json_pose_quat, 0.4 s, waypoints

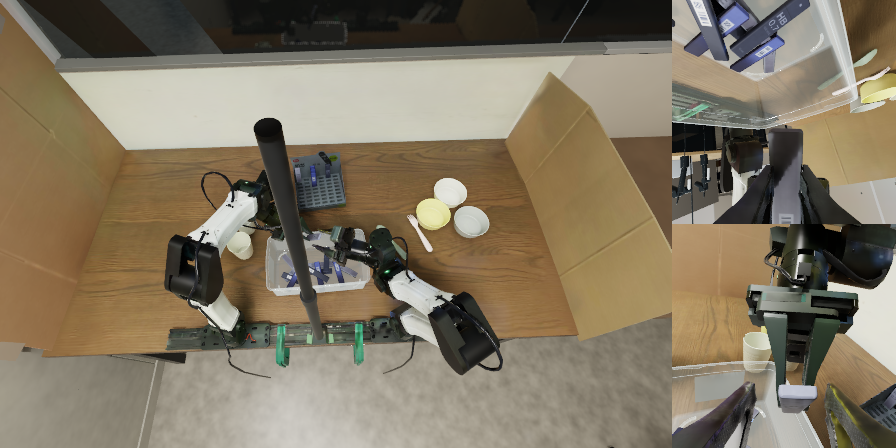R 222 -8 215, 36 93 -5, 91 -34 24, 43. L 248 25 179, -21 -73 -65, 89 -42 18, 18. Camera -166 -43 1007, 48 -2 -88, -4 -100 0
{"right": {"position": [0.222, -0.008, 0.215], "rotation": [0.317, -0.545, -0.478, -0.612], "gripper": 0.043}, "left": {"position": [0.248, 0.025, 0.179], "rotation": [0.291, 0.786, 0.453, -0.302], "gripper": 0.018}}

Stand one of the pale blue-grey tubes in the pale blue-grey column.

{"right": {"position": [0.224, -0.008, 0.219], "rotation": [0.318, -0.546, -0.475, -0.612], "gripper": 0.016}, "left": {"rotation": [0.290, 0.786, 0.454, -0.303], "gripper": 0.013}}
